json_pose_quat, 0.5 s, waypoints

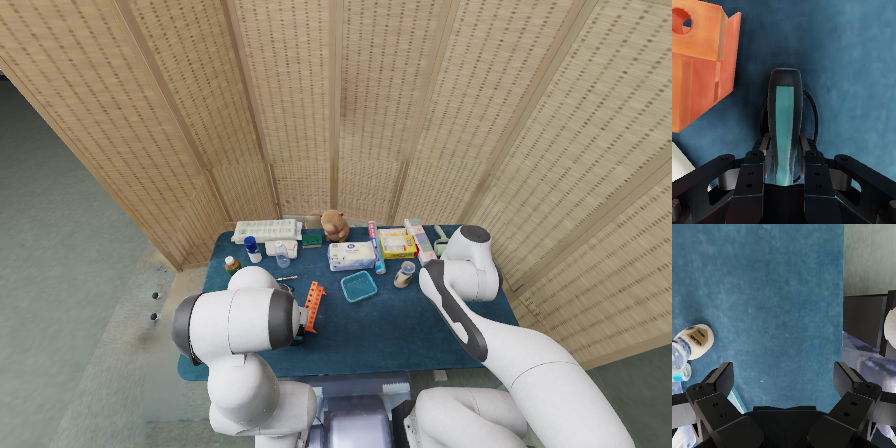R 331 -253 311, -1 -1 -100, -100 -1 1, 85. L 264 270 22, -14 0 -99, -99 2 14, 22. Camera -76 79 1158, 64 1 -77, 3 -100 1
{"right": {"position": [0.331, -0.253, 0.311], "rotation": [0.010, 0.712, -0.702, -0.001], "gripper": 0.085}, "left": {"position": [0.264, 0.270, 0.022], "rotation": [0.048, 0.698, -0.712, -0.050], "gripper": 0.022}}

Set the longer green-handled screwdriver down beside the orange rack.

{"left": {"position": [0.274, 0.250, 0.137], "rotation": [0.082, 0.697, -0.708, -0.081], "gripper": 0.000}}
